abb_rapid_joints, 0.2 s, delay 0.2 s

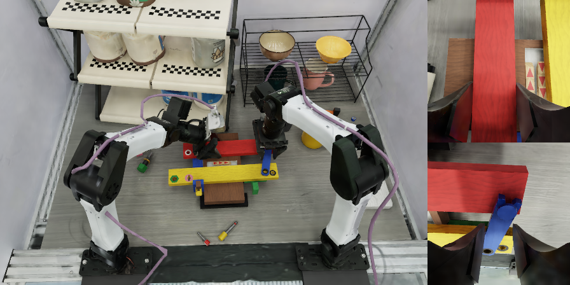R joints 27 105 84 -63 3 23, 293 -146 99, 12 2 -99, 7 -100 -2, 35. L joints -28 105 64 -8 48 41, 328 8 91, 4 -86 -50, -100 -5 0, 50. Camera -193 21 953, 53 0 -85, -2 -100 -1
T_ROB_R: MoveAbsJ [26.6,104.6,83.8,-63.2,2.8,22.8], vmax, fine, tool0;
T_ROB_R: g_MoveTo 35.1;
T_ROB_L: MoveAbsJ [-27.8,105.0,64.4,-8.4,48.1,40.9], vmax, fine, tool0;
T_ROB_L: g_MoveTo 50.0;

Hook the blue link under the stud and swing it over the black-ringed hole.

T_ROB_R: MoveAbsJ [26.3,104.0,83.8,-63.2,3.5,22.8], vmax, fine, tool0;
T_ROB_L: MoveAbsJ [-28.3,105.4,63.7,-9.0,46.4,40.3], vmax, fine, tool0;
T_ROB_L: g_MoveTo 8.3;
